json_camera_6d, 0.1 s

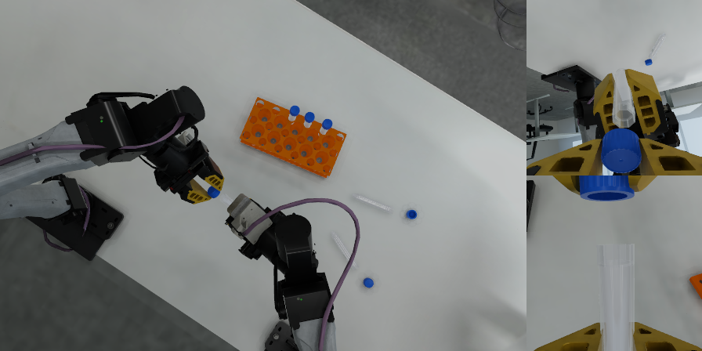R -47 69 810, -63 -50 60, 66 -75 7, 13. L -94 26 753, 55 55 63, 76 -64 -10, 20. Camera 971, 0 -9 -100
{"right": {"position": [-0.047, 0.069, 0.810], "rotation": [-0.410, -0.438, -0.800, 0.658, -0.750, 0.073], "gripper": 0.013}, "left": {"position": [-0.094, 0.026, 0.753], "rotation": [-0.342, -0.534, 0.773, 0.762, -0.639, -0.104], "gripper": 0.020}}

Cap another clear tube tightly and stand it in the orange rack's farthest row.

{"right": {"position": [-0.047, 0.070, 0.814], "rotation": [-0.415, -0.448, -0.792, 0.657, -0.750, 0.080], "gripper": 0.000}, "left": {"position": [-0.094, 0.026, 0.753], "rotation": [-0.343, -0.534, 0.773, 0.762, -0.640, -0.104], "gripper": 0.007}}
